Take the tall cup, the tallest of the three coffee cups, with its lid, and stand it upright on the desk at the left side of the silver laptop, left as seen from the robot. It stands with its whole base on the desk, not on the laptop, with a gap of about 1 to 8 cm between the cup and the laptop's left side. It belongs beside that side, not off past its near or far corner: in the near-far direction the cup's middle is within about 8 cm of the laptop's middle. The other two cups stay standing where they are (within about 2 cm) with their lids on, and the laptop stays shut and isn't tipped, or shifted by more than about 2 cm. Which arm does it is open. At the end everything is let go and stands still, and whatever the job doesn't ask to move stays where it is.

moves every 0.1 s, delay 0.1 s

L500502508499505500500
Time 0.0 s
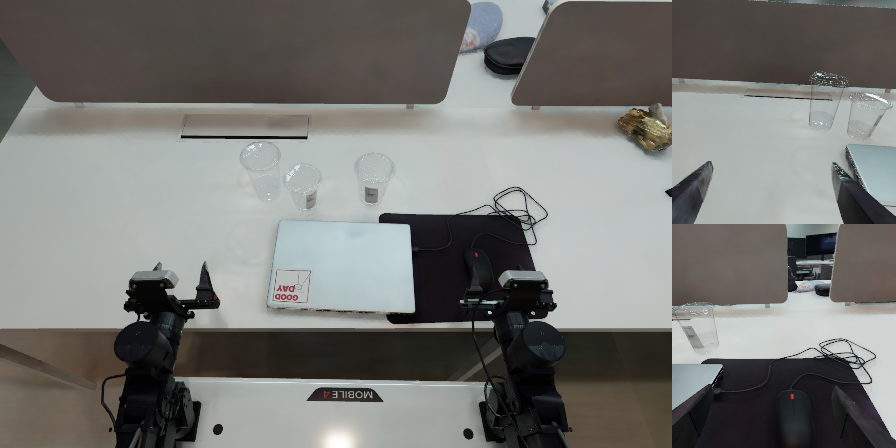C557 R582673343500507600600503499088 L430671344500506600600494501088

L500503517499509501500
L503500525500515501500
L504496530503518502500
L504492533504520503500
L504489534506521504500
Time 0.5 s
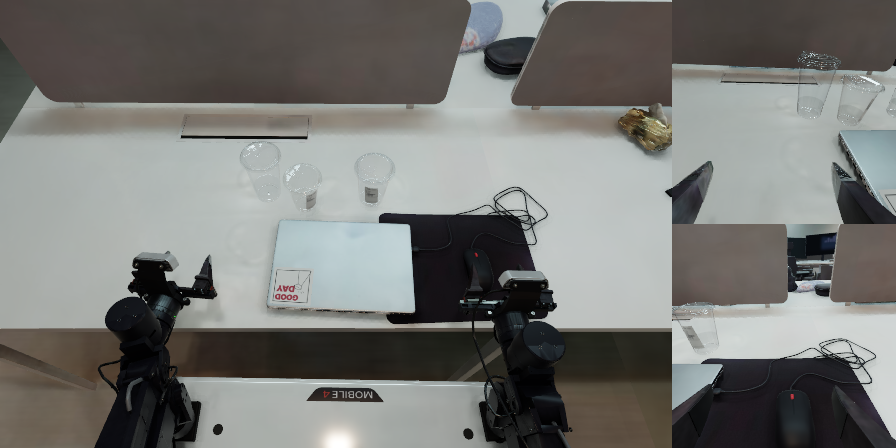C557 R582673343500507600600503499088 L429677352514515598599491487088

L504492533505520504500
L503496532503520504500
L502499532502520504500
L502503531501520504500
L503504530500519504500
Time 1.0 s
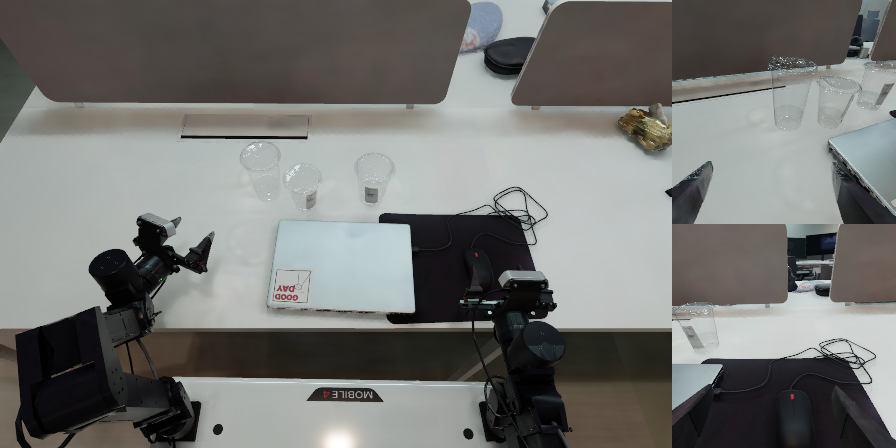C557 R582673343500507600600503499088 L430677371547515587588494454088

L503506529499519503500
L502508529499519503500
L503509528498520503500
L504509529498520503500
L506509528498520502500
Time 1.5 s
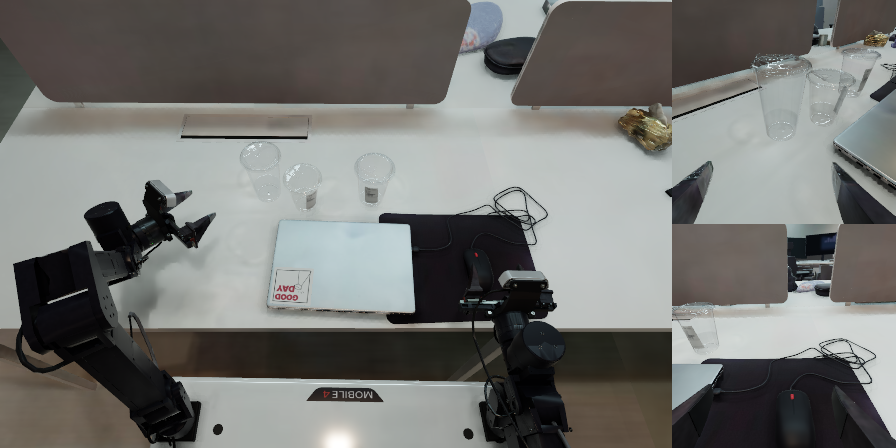C557 R582673343500507600600503499088 L430679387570519569571497429088

L511511527498519502500
L514510524499516502500
L514509519499513501500
L509504509499508500500
L509502504500505499500
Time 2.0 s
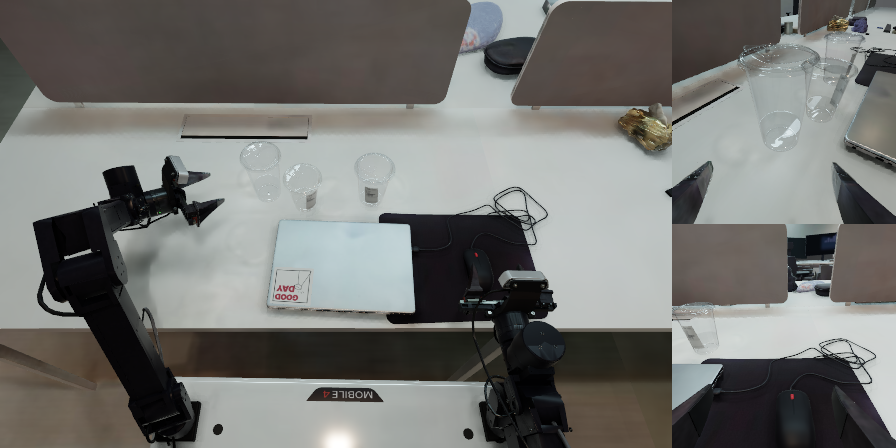C557 R582673343500507600600503499088 L434684401583523551553498415088

L511501506500504499500
L512501507500503499500
L511500506500503499500
L508500506
L505501505
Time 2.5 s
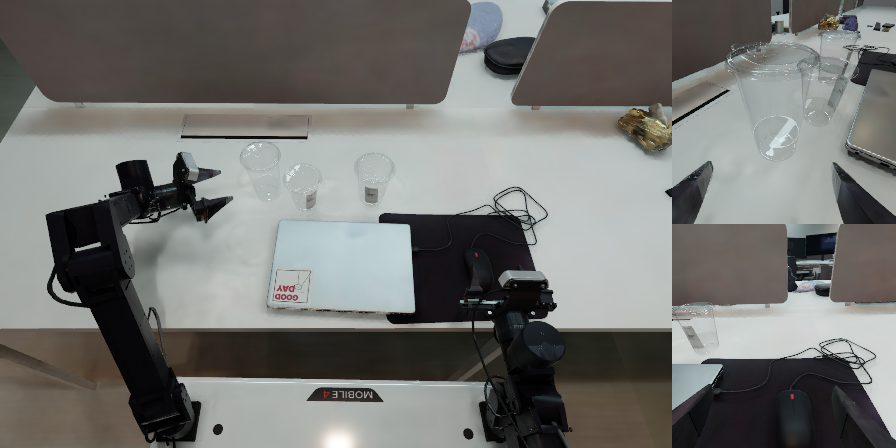C557 R582673343500507600600503499088 L439686404586523546547498412088

L506501505500501500500
L506500505
L506500505499501500500
L503500503
hold
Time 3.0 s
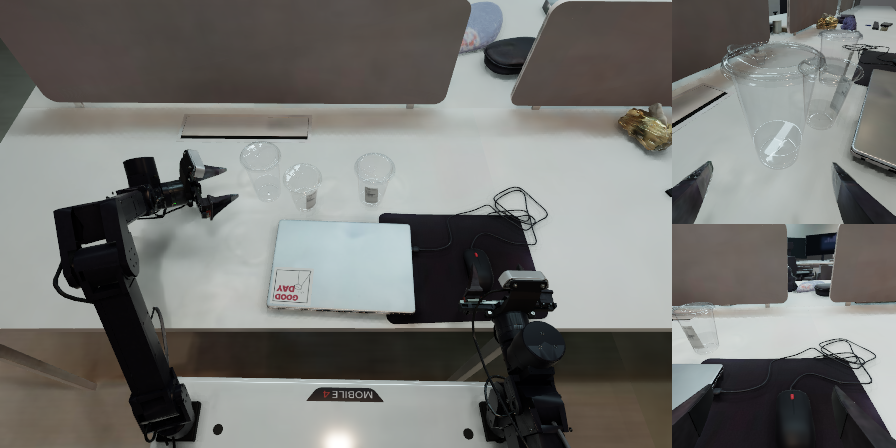C557 R582673343500507600600503499088 L441686406587523544546499411088

hold
hold
hold
L510501505
L521503510
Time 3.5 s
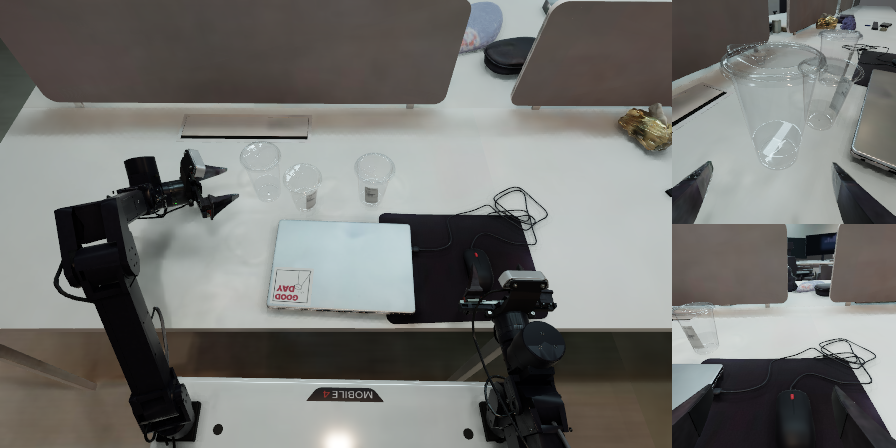C557 R582673343500507600600503499088 L442687407587523544546498411088

L530505515
L534506517
L522504512
L519503512
L519503514
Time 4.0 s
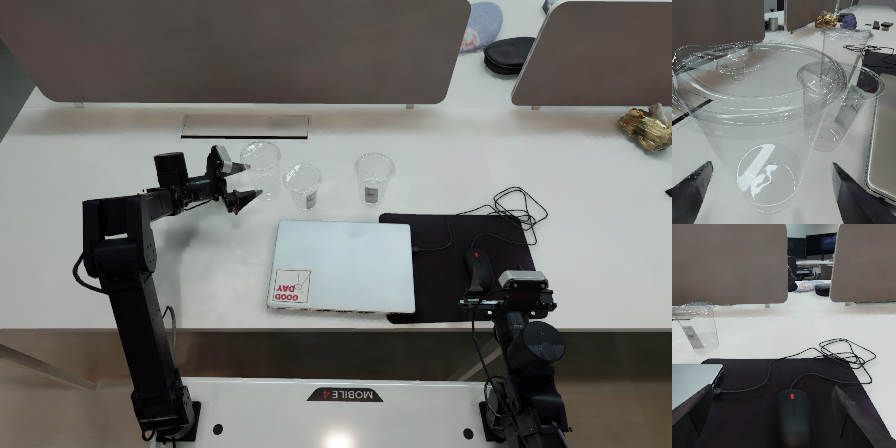C557 R582673343500507600600503499088 L455690412587524543545497411088

L520504513
L517502509
L508500506502500500494
L500499504502499500494
L499498502501500500488
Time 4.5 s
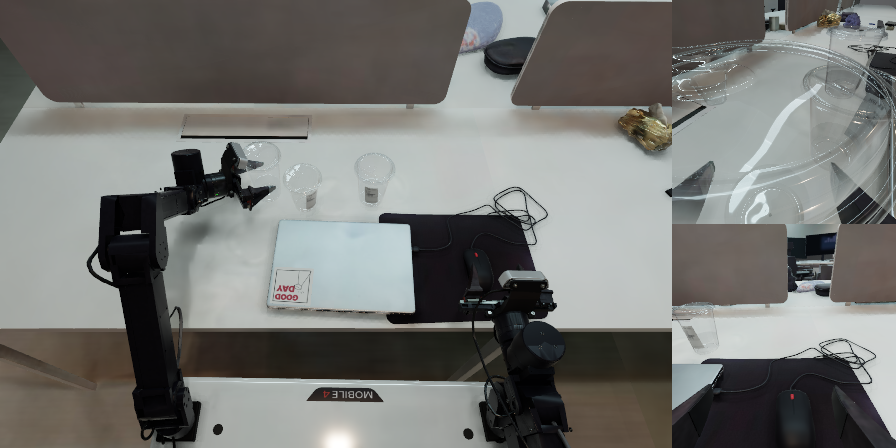C557 R582673343500507600600503499088 L462692416587524543545497411084

L499498501501500500488
L499499501501500500488
L500499500501500500488
L500499500501500500488
L500499500501500500494
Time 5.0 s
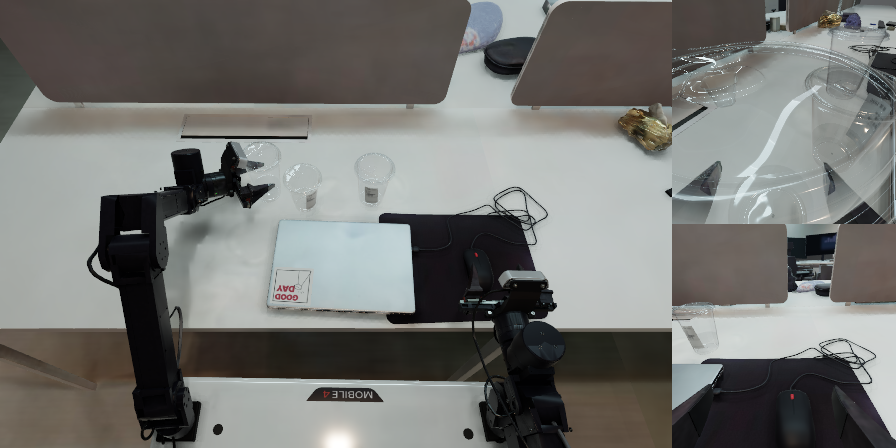C557 R582673343500507600600503499088 L462691416587523543545497411075

L500499500501500500494
L499489500501500500494
L499478499501500500504
L499469496
L498460494
